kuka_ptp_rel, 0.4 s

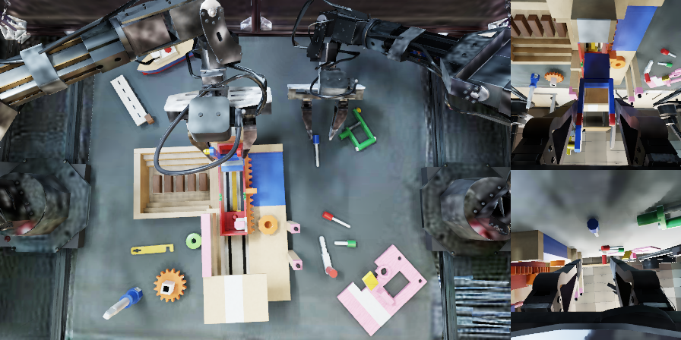R joints -47 39 -3 38 102 -142, 164 -141 65, -87 -1 -49, -3 -100 7, 36. L joints 31 23 -15 -40 100 114, 88 47 206, -69 -6 -72, 8 -100 1, 44. Camera 0 1 699, 12 0 -99, 1 -100 0

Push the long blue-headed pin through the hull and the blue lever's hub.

R: PTP_REL {A1 0.33, A2 1.07, A3 -0.93, A4 -1.31, A5 0.15, A6 -3.81}
R: GRIP(35.8)
L: PTP_REL {A1 -0.04, A2 0.12, A3 -0.15, A4 -0.05, A5 0.05, A6 -0.08}
L: GRIP(0.0)
